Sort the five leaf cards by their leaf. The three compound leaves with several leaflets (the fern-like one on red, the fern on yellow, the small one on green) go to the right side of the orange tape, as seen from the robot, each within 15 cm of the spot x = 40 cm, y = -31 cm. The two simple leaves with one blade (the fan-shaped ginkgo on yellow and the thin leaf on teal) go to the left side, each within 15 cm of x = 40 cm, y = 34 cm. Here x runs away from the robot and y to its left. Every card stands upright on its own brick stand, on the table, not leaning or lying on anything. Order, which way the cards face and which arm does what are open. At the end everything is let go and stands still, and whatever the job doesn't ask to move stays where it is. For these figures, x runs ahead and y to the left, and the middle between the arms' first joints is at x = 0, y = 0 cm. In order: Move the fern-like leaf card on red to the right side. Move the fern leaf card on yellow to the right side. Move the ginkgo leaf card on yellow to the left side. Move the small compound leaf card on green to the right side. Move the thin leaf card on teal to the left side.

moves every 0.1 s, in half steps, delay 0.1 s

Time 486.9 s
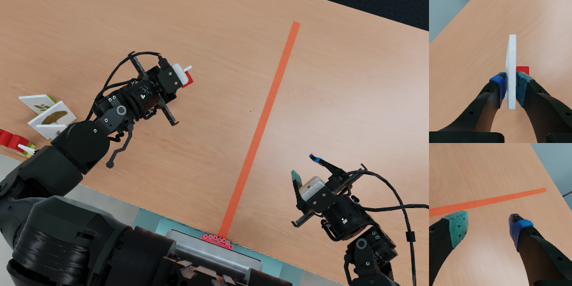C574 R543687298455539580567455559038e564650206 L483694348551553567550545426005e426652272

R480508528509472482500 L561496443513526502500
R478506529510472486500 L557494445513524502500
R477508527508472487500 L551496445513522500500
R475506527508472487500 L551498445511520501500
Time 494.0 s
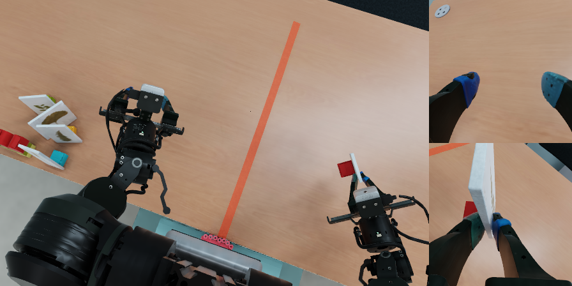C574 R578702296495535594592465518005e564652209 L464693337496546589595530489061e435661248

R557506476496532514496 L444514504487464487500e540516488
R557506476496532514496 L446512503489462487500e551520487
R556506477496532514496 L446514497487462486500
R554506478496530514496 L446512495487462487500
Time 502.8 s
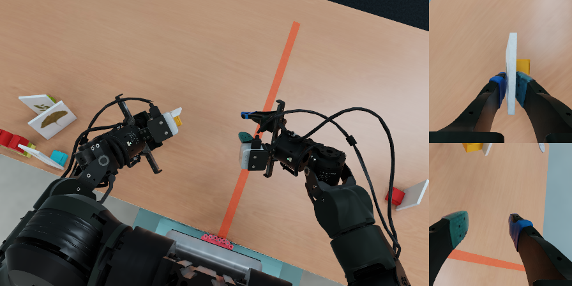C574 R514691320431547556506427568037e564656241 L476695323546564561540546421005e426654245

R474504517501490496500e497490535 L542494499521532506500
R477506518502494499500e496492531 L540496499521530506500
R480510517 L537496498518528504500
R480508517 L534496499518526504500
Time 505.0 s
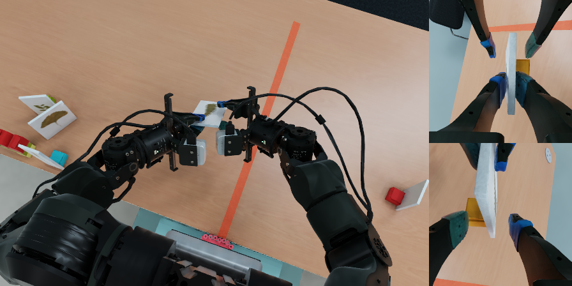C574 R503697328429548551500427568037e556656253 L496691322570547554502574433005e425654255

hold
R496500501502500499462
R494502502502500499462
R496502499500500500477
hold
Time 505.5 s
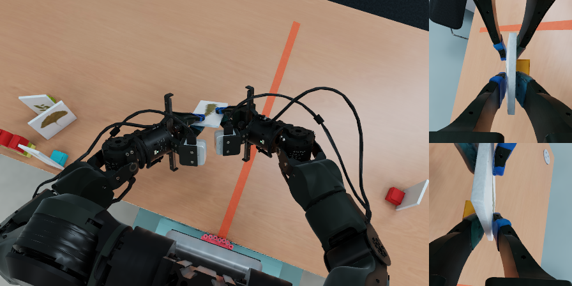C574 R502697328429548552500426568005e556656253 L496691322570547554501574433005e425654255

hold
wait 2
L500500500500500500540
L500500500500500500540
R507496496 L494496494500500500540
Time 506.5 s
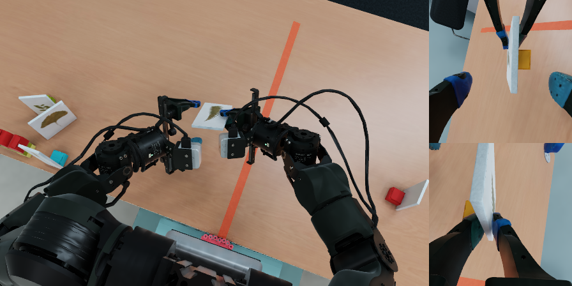C574 R505695326430548552500427568005e559656250 L493689319570546554502574433077e422651253

R552502485493526517496 L465482484496494499500
R560512484489530518496 L461490509489484499500
R565512486489532518496 L457496527482476498500
R568510488491534518496 L448500539480470496500
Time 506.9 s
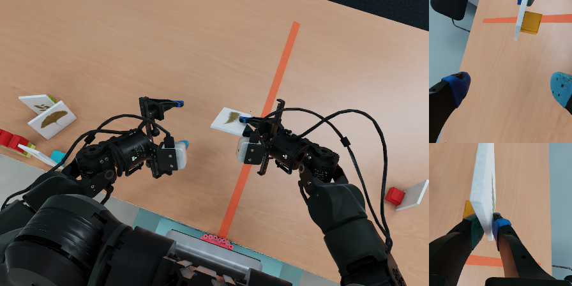C574 R516696322435545561520432571005e562657242 L485686319567548557509570429079e418647250

R569512485489536518496 L444502540479468494500
R568512483490534520496 L437506538477466495500
R567510486492534520496 L436506536477466495500
R568512488491534518496 L434504535478466497500
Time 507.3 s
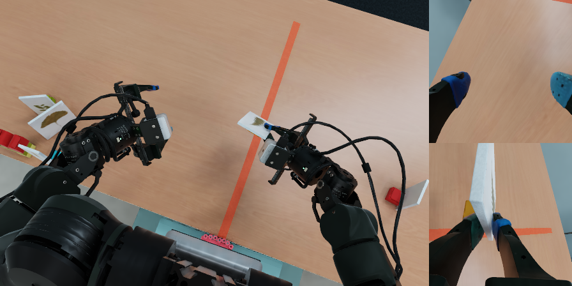C574 R529698320445541573546442567005e563658233 L474686327556555562529558424079e418647250

R569512485489534517496 L433504533478466497500
R569512485489534517496 L432506529479466494500e491490511
R569512485491532518496 L432508525479466494500e487486513
R567512486491532518496 L425510523478468497500
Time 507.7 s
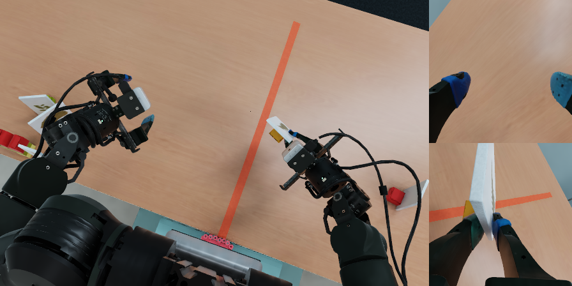C574 R541700318458540581567454558005e563658227 L462687333543563565550543425079e418647250

R571514484489534517496 L427510521478468497500
R570514483489534517496 L426508519478466497500
R568514483491532516496 L429508514480466496500
R564514484491530516496 L425510511480468496500e487484513
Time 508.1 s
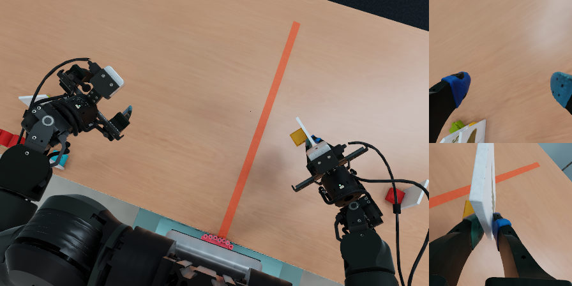C574 R555702315473541587585468542005e562658223 L446690336529573562571527435079e417646253

R563514485491530516496 L425510509480468496500e486482515
R558512484490528514496 L426510506480468498500
R552512486492526513496 L432514500480468496500
R549512488492524513496 L437510500482472496500
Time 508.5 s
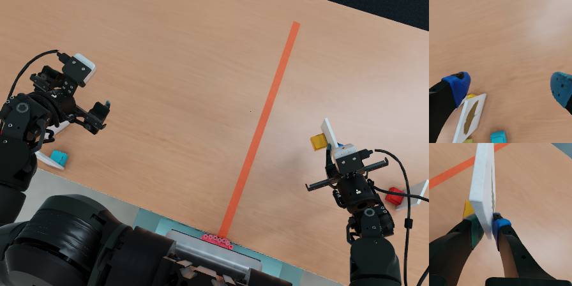C574 R566704313485544588594478527005e562658221 L434692336520580556583516447079e416644255

R546514486492522513496 L439508500482474498500
R537520490494522513496 L442508498484474497500
R530528490494522513496 L446508497486476496500
R519532494493520511496 L450508496487478498500
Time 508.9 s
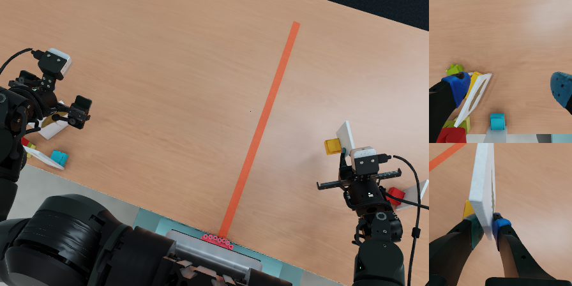C574 R573707311493548588598488514005e561658221 L424694335514586549592507462079e415644257

R518532496495518510496 L452506495487478498500
R511528501499514509496 L458506495489480498500
R509528501497512505496 L459506497489480498500
R505526503499508503496 L463510496489482498500
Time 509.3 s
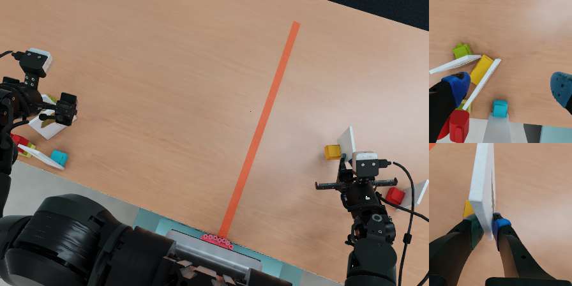C574 R576714310499551586600495504005e558660223 L415696334509590542597502475079e415643259

R503522503 L467512496489484498500
R504514501 L482510496493490498500
R503514501 L485510501496492499500
R501514504 L488512502494492500500
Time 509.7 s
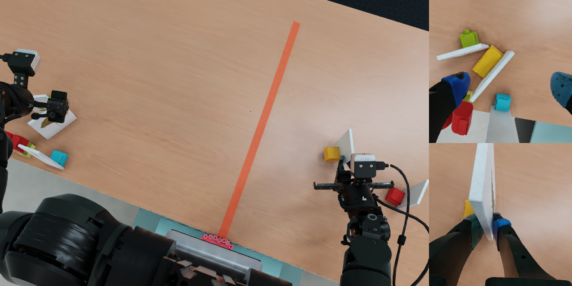C574 R576718310501552586600495501005e557661226 L410699333507592538599499485079e415643262

R501514502 L487512500494492500500
R503510501 L490510501
R503508503 L492512503
R499508504 L496512501498498501500
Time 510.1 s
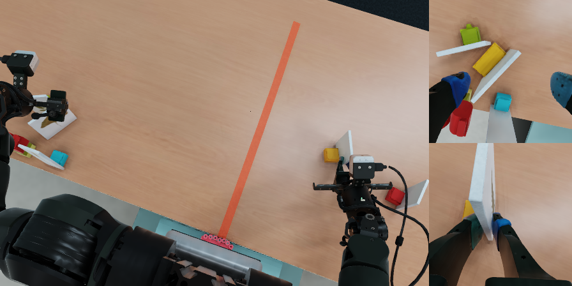C574 R577721310502552586600495501005e557661228 L409701333506594535599498489079e416644264

R501508502 L499512503
R500510500 L499512503
R502508499 L500508500
R499508498 L501504497
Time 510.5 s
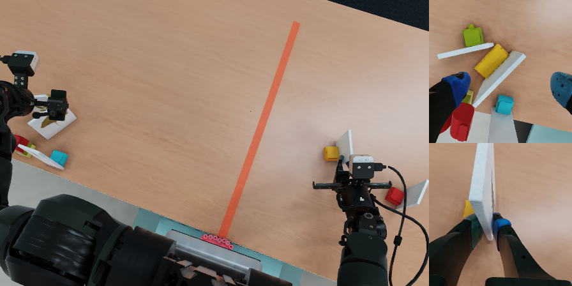C574 R577721311502550587600495500005e557661230 L408703334505594534600498490079e416644265

R499508496
R498508494
R498508494
R499508496
R499506496
R499506496
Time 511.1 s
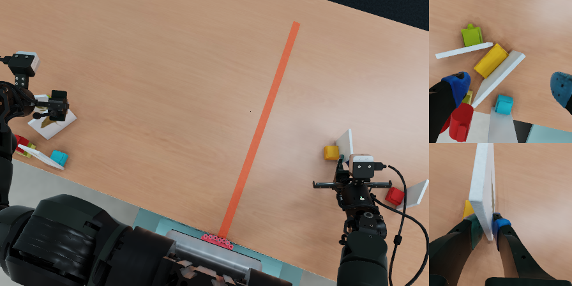C574 R577721311502549587600495500005e557661231 L408703334505594534599498490079e416644265

R498506494
R499506496
R499506496
R499506496498500501523 L500504500500500500494
R499506496498500501523 L500508500500500500494
R500498500503500501516 L500524500494502500488
R503484509506500500500 L501538504490504501488
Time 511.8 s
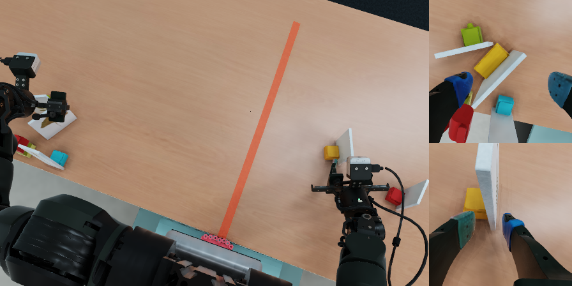C574 R576724309502553585600495501025e557661230 L408705334505594534599498489072e417645266

R504484505 L502544506490504501488
R504486499 L504544505489504499488
R505490490 L502528506493502498488
R504488486 L502514506497500499488
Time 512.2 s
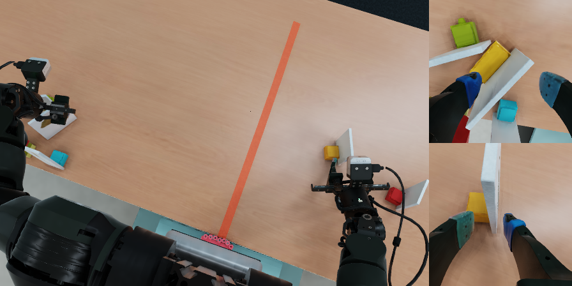C574 R576723309501552585600495502027e557661229 L409713334506596527599498486054e420647271

R503486484 L497504505500498500488
R503486484 L501502502500500500488
R504486486 L501498502500500500488
R504486488 L501498502500500500488
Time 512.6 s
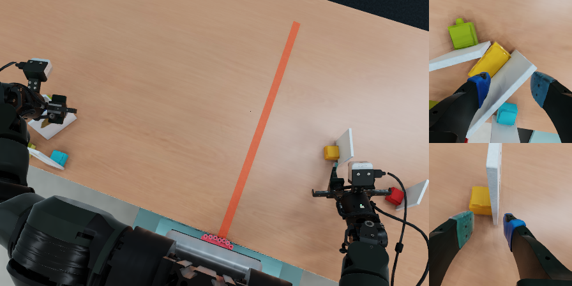C574 R576721306501552585600496502027e557661225 L409715335506596526599498486037e421647273

R502488489 L501498502500500500488
R502490489 L501498502500500500488
R503490490 L501498502500500500488
R506488492 L500500500500500500489
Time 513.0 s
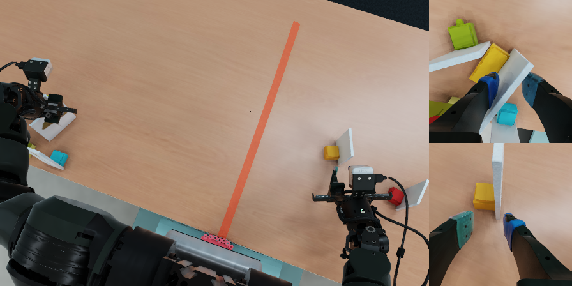C574 R575720304500552585600496502027e557660221 L409714335506596526599498486019e421647273

R506488494 L498500501500500500491
R506490494 L498500501500500500493
R504492494 L504496501500500500495
R506492494 L509496501
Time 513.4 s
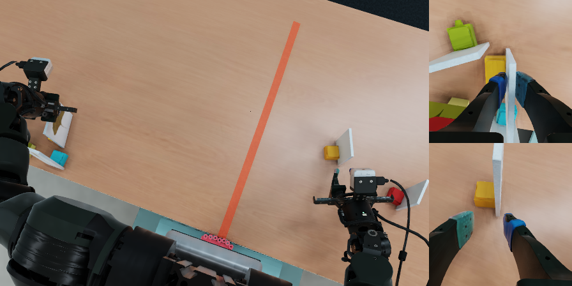C574 R575719302500552585600496502027e557660219 L409714335506596526599498486005e421647273

R504492494 L527488504
R504492494 L540484505
R504492494 L559478512502502499504
R507492496 L566474514502504499500e499500498
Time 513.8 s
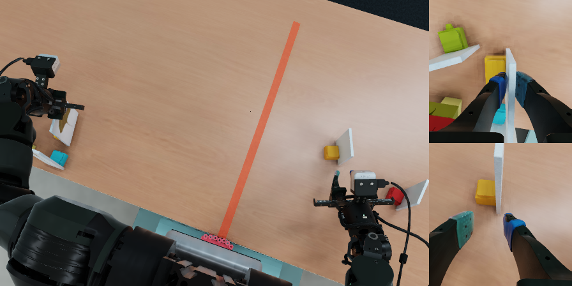C574 R575718301500552585600496502027e557659218 L414712336505597526599498486005e421648272

R507492496 L572476518501508497500e504502507
R505492496 L567482517498510501500
R503494497 L567484528503506501500
R506492498 L574492530502508499500
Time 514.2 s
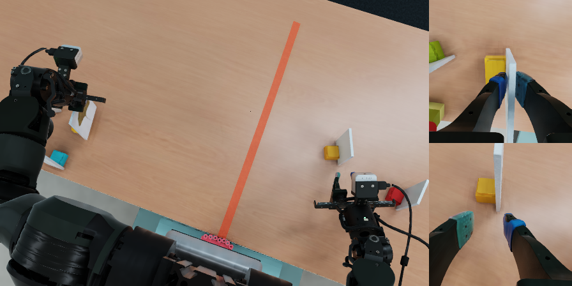C574 R575718300500552585600496502027e558659217 L427708339506597525598498482005e423649274

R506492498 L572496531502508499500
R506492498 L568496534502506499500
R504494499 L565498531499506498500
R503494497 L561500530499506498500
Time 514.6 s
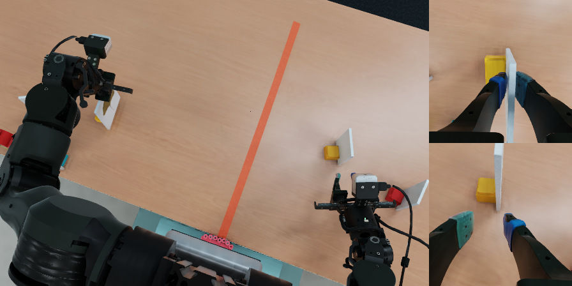C574 R575717299500552585600496502027e558659216 L442707345508596526597498477005e429651279

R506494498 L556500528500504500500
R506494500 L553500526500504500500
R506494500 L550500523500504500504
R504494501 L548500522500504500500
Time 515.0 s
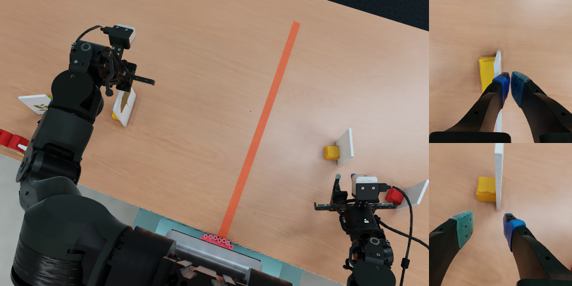C574 R575717299500552585600496502027e558659215 L453707351509596525596498473000e437652285

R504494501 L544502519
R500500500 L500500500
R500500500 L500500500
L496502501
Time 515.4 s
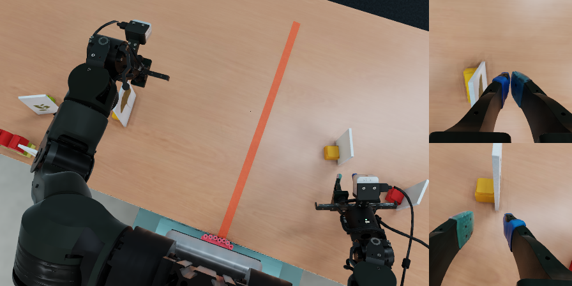C574 R576716299501552586600496502027e558658215 L459707353510596525596497471000e441653288

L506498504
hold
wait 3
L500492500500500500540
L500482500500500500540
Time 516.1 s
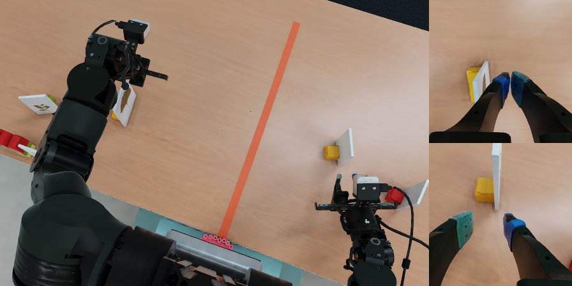C574 R576716299501552586600495502027e558658215 L459707353510596525596498472006e441652288

L501468502502500499529
L499458503502500499510
L486470496
L480484490504498501500
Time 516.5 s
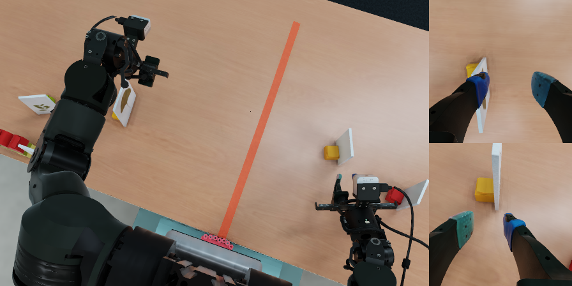C574 R576716299501552586600495502027e558658215 L459702352510596524596497471041e439652288

L471502476504496501500
L469508470506496498500e456498464
L468508473506496498500e457494466
L467506477505496503500
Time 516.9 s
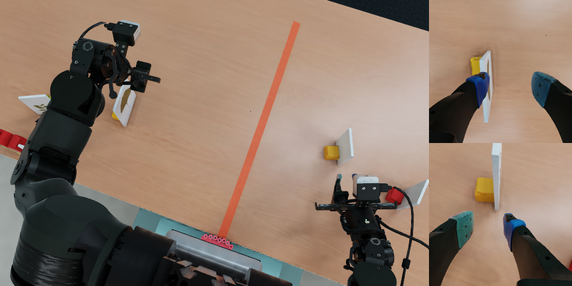C574 R576716299501552586600495502027e558658215 L455702348511595528596497474041e434652283

L475508477504498501500
L476506481506498498500
L483502487
L486502490
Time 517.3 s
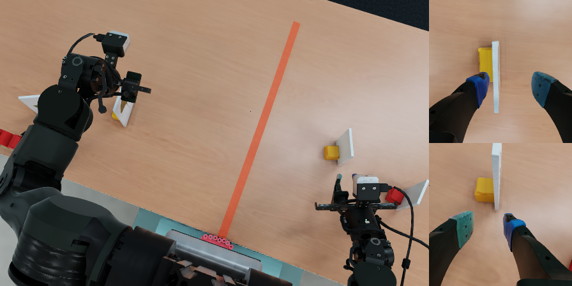C574 R576716299501552586600495502027e558658215 L450703344511595531597497475041e429652278

L487500492504498501500
L484502491
L489500491
L489500493
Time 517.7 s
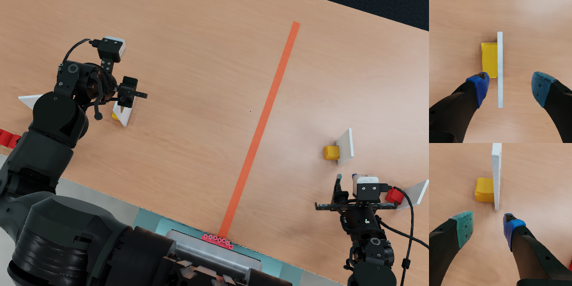C574 R576716299501552586600495502027e558658215 L449704342510594532597497476041e427652275

L487500494
L487502492
L490498497
L494496500
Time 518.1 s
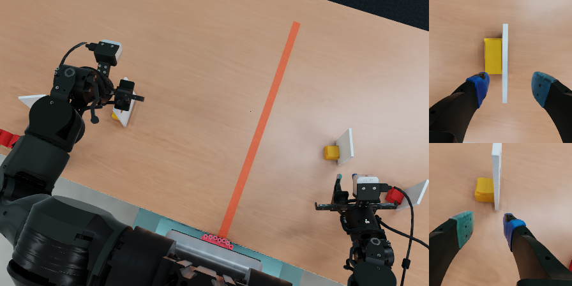C574 R576716299501552586600495502027e558658215 L447705341510594532597498476041e426651273

L496496501
L496498501
hold
hold
hold
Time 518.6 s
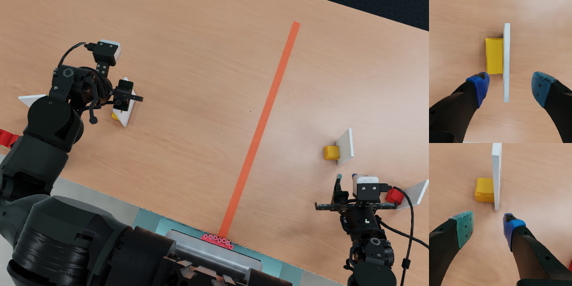C574 R576716299501552586600495502027e558658215 L446704341510594532597498476041e425651273

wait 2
L500504500502500499494
L501508502502498499494
L502528506499498498488
L501546510500496500488
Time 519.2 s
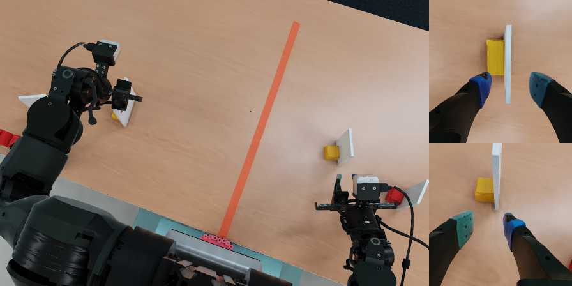C574 R576716299501552586600495502027e558658215 L446705342510593534597498477034e426651273

L506550506497496499488
L508542504497498499488
L506526504498500501488
L506516500498500501490
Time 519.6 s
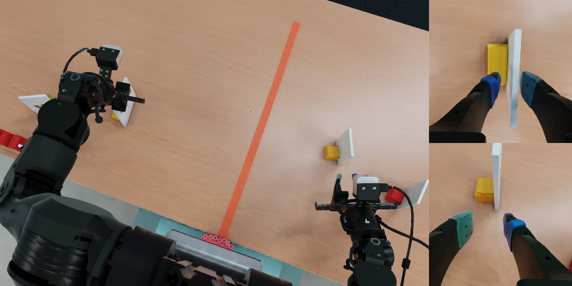C574 R576716299501552586600495502027e558658215 L446713343509594534598498479016e429654274

L507506502499500498493
L504504501499500498495
L504494501500500500495
L504486501
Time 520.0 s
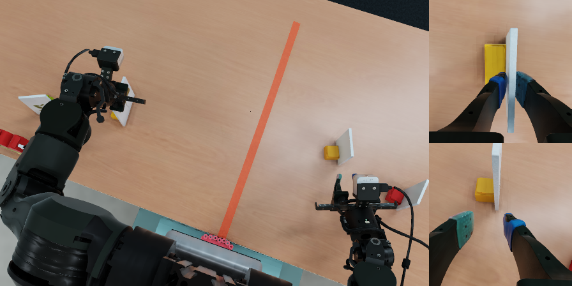C574 R576716299501552586600495502027e558658215 L446714343509594534598498478005e429654275

L506470500
L500460500500500500504
L508468510500504500500
L520484516500506500500
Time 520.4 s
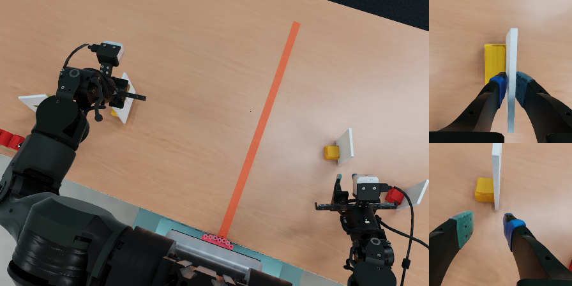C574 R576716299501552586600495502027e558658215 L447708344510594534597497477005e428653275

L537494528500510500500
L548500530498514501500
L553502531497516499500
L549502532499514498500
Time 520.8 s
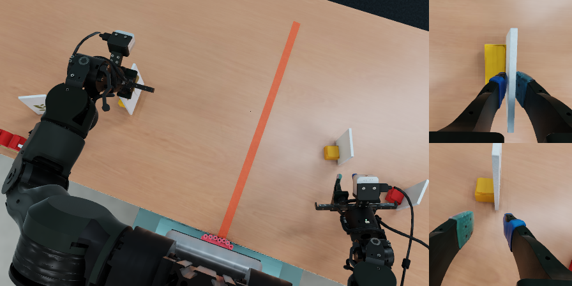C574 R576716299501552586600495502027e558658215 L454707349513594533595498470005e432653281

L544502529500512500500
L543502528500514500500
L541502528500514500500
L539502527500510500500
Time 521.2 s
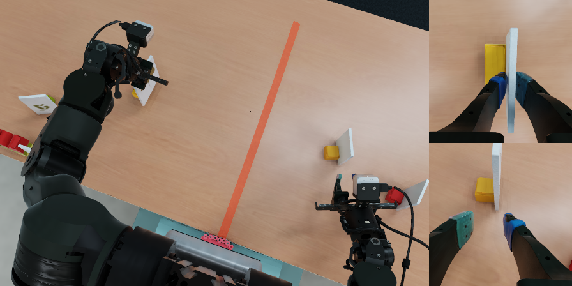C574 R576716299501552586600495502027e558658215 L461707355516594532592498461005e439652287

L537500523498510501500
L535500522498512501500
L527508518500510500500
L522518514500506500500
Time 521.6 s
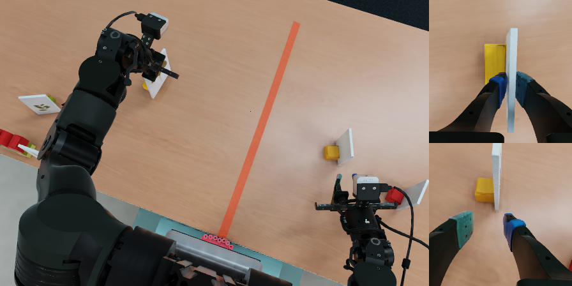C574 R576716299501552586600495502027e558658215 L468707359518594530589497454005e445651292

L512524504
L509520501
L504518499
L506510500
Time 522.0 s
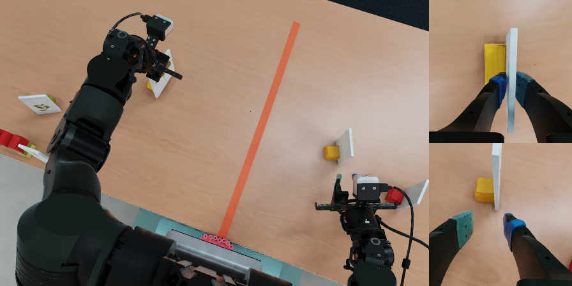C574 R576716299501552586600495502027e558658215 L469711360519594530588497453005e448650294

L506510500
L509512501
L508514499
L506512500
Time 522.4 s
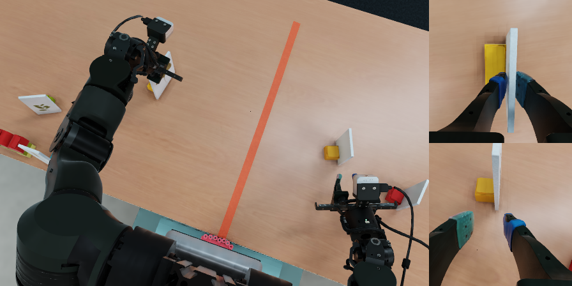C574 R576716299501552586600495502027e558658215 L469714360519594530588497453005e449650295

L504506501
L505504496
L505504496
L505504496
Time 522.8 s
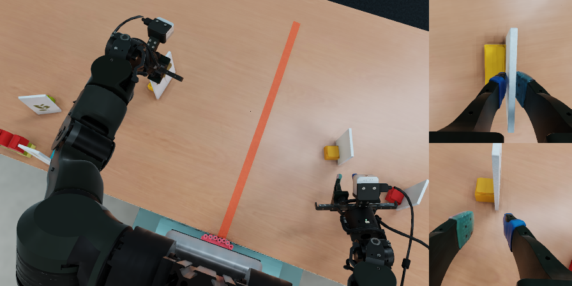C574 R576716299501552586600495502027e558658215 L469714361519593530588497453005e450649295

L505504496
L505504496
L505504496
L506504498
L503504497
L501504497
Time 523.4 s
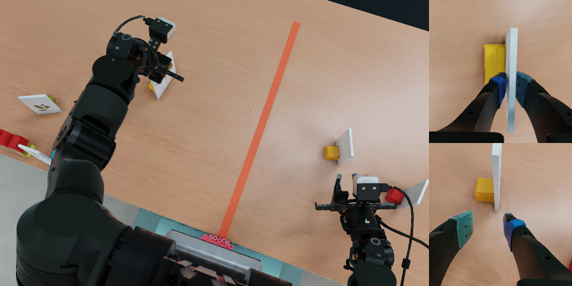C574 R576716299501552586600495502027e558658215 L470714361519593530588498452005e450649295

L499502496
L499502496
L499502498500500500540
L499502498500500500540
L498490501500500500540
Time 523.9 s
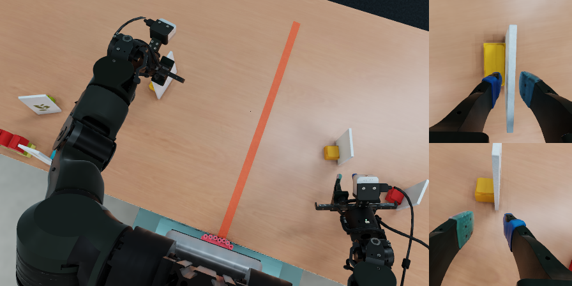C574 R576716299501552586600495502027e558658215 L470715360519594530588498452026e450650295

L499476503502500499540
L497456503502500499540
L488438502503498501529
L489426506506498500513
